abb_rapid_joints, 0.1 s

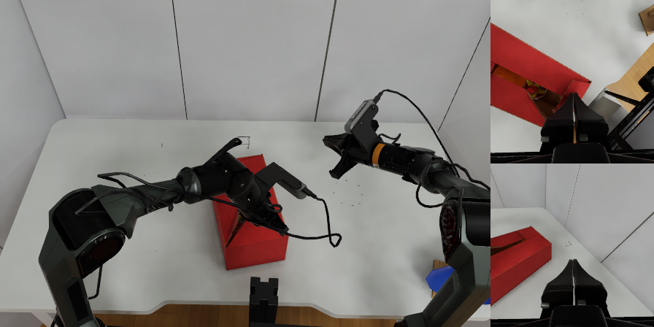R joints -3 95 -54 -87 -41 47, 426 -173 222, 63 65 -43, 77 -61 21, 0. L joints -49 103 -74 -5 47 -3, 249 -25 164, 15 -31 -94, -72 -68 11, 0. Camera -235 9 980, 62 1 -79, 2 -100 0
T_ROB_R: MoveAbsJ [-2.6,95.3,-54.0,-87.0,-41.4,46.7], vmax, fine, tool0;
T_ROB_R: g_MoveTo 0.0;
T_ROB_L: MoveAbsJ [-49.3,103.2,-74.4,-5.1,47.3,-3.4], vmax, fine, tool0;
T_ROB_L: g_MoveTo 0.0;

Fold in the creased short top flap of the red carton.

T_ROB_L: MoveAbsJ [-49.3,103.3,-74.0,-4.8,46.6,-3.5], vmax, fine, tool0;
